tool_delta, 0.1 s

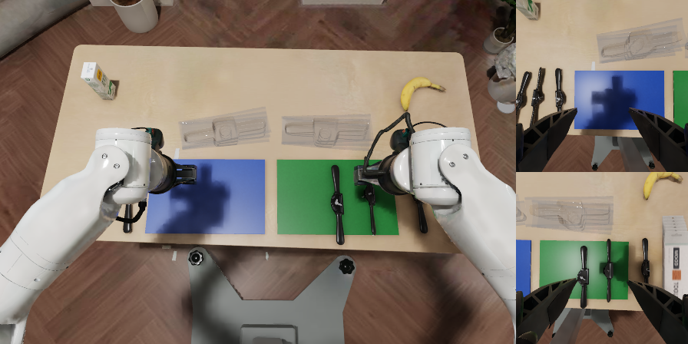R 257 693 191, 0 98 21, 100 0 -1, 79. L -205 694 199, 1 98 21, 100 0 -1, 79. Camera 854, -1 96 29, 100 1 0

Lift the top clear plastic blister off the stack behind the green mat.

R504501501499500496464
